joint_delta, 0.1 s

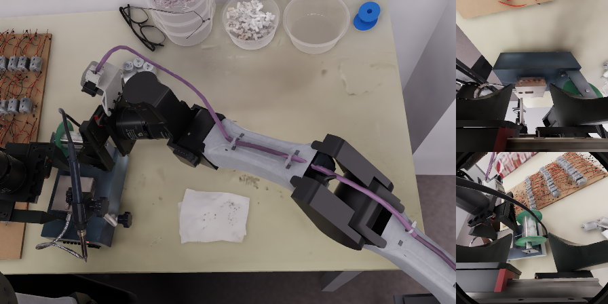R joints 56 149 122 14 -25 18, 328 316 118, 15 96 -22, 89 -23 -39, 86. L joints 25 91 63 -63 3 -57, 239 376 92, 1 -6 -100, 99 -15 2, 87. Camera 1 -2 848, 36 9 -93, -4 -99 -11

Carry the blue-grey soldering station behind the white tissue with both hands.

R502518527490502507501 L492516492509498497501
